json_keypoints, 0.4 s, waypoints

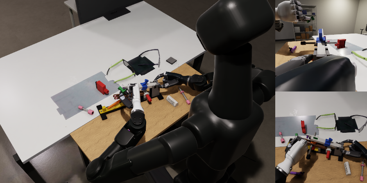R 442 -80 82, 21 98 1, 98 -21 -1, 36, tips -31 82 170, -33 139 178, -33 99 117, -52 101 114, -69 103 109. L 432 140 178, 96 25 -12, 25 -96 7, 11, tips -7 93 172, -7 130 182, 6 98 122, 25 101 123, 44 103 122. Camera -267 552 1054, 55 -39 -74, -58 -81 0
{"right": {"points": [417.1, -197.0, 80.5, 414.8, -73.7, 82.1, 470.0, -85.6, 81.8], "thumb": [-30.7, 82.0, 170.4], "index": [-32.5, 138.8, 177.6], "middle": [-32.6, 98.6, 117.1], "ring": [-51.5, 100.6, 113.6], "little": [-69.4, 102.9, 108.6]}, "left": {"points": [316.6, 110.4, 192.0, 436.1, 124.6, 178.8, 428.1, 155.0, 176.7], "thumb": [-7.3, 92.9, 171.5], "index": [-6.6, 129.5, 182.5], "middle": [6.2, 98.1, 122.3], "ring": [25.5, 100.5, 123.3], "little": [43.9, 102.9, 122.1]}}

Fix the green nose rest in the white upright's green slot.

{"right": {"points": [416.9, -196.9, 80.4, 432.6, -77.5, 82.0, 452.1, -81.8, 81.9], "thumb": [-30.7, 81.2, 170.5], "index": [-32.5, 137.9, 177.4], "middle": [-32.5, 98.6, 117.1]}, "left": {"points": [305.3, 84.9, 223.0, 418.1, 44.8, 235.9, 422.3, 63.5, 241.8], "thumb": [-7.3, 92.9, 171.6]}}
